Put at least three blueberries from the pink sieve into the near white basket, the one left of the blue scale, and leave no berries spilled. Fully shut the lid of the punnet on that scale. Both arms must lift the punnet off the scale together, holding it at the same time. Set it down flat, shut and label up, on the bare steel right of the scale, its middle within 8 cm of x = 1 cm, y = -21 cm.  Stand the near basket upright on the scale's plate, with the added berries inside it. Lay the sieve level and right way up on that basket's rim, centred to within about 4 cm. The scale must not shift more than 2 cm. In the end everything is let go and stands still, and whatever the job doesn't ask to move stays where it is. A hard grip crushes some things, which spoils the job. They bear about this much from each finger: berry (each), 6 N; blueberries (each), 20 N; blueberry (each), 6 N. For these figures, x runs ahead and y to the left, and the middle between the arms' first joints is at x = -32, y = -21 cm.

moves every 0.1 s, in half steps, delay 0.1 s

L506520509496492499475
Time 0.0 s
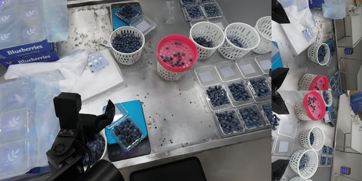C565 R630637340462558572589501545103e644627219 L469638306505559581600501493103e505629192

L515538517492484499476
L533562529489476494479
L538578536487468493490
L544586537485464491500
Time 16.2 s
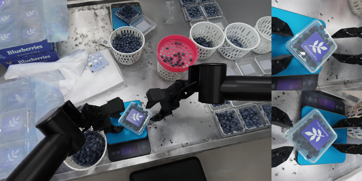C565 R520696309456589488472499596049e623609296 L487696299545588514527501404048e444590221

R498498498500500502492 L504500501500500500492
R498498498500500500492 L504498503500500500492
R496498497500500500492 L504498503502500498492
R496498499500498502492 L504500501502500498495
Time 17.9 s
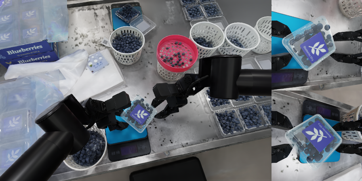C565 R526683308455588486471500596036e632606299 L494684300545588514528501404037e443586220

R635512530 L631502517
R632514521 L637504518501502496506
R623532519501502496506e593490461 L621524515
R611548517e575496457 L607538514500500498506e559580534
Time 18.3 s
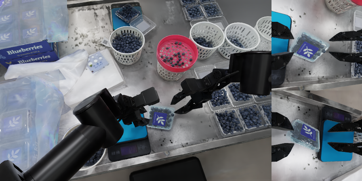C565 R546683312454588487471499596033e651601297 L515684303544589514528501404034e447595226

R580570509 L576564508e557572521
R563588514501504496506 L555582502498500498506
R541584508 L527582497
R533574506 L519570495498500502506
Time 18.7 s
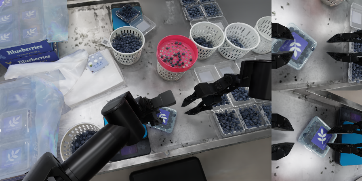C565 R562697314455588487471499596029e660602290 L532696307546588515527503404029e458608232

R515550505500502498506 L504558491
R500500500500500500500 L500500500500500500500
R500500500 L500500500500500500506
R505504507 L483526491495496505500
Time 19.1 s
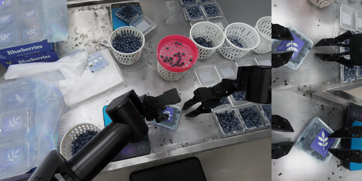C565 R563703313454588486470500595025e659605289 L537694310550585518525506403027e460611233

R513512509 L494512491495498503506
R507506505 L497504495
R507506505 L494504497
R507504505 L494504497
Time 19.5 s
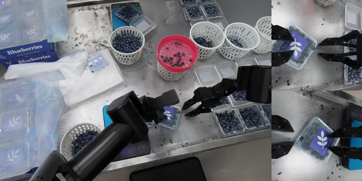C565 R564703314454588487470499596024e660605289 L536696309548586517526504404023e461611233

R506504503 L494504497
R506502503 L494504497
R504502503 L496504497
L496502499
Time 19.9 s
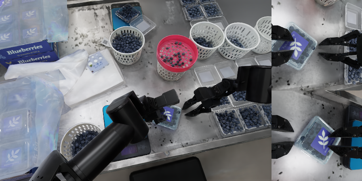C565 R564704314455588487471499596024e659605289 L536696309548586517526504404023e461611233

L496502499
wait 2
R496500509500496500540 L485490493499498504540
R492500519498490500540 L474478485496494509540
R485498526500486502534 L465480481490486519536
R485496528499486504516 L467488482487480524518
